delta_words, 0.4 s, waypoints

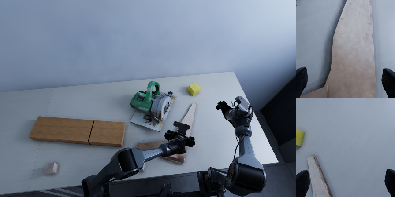R 415 855 464, 15 84 53, 64 32 -69, 98. L 169 972 381, 19 82 54, 95 -1 -32, 100. Camera 1053, -1 83 55, 100 2 0

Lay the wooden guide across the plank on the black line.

R open 1 L right 22 down 57 away 28 tipaway 1 tipleft 1
